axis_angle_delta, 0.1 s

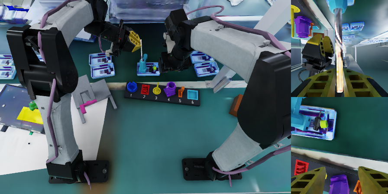R 371 -105 91, 21 10 -97, 16 -99 -7, 46. L 437 21 161, -9 -89 -44, 99 -10 0, 9. Camera 22 2 590, 41 -1 -91, -2 -100 0

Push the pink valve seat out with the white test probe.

right position: 0.0 0.0 0.0; gripper: 4.6
left position: -0.1 0.0 -0.3; rotation: 0.20 -0.96 -0.16 0.6; gripper: 0.0
